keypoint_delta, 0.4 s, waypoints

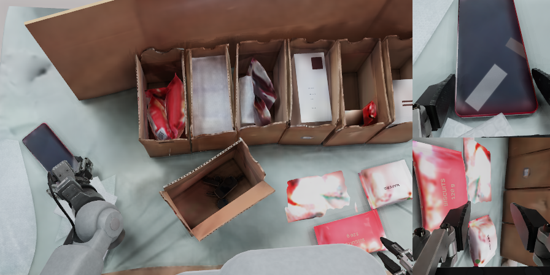R 389 1118 37, -44 61 66, -9 -76 65, 45. L -367 1262 243, -47 72 52, 74 1 67, 77. Camera 1275, 0 97 25, 100 0 0

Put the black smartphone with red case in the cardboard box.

R500500500500503497500497503 L509425502482490489538495550
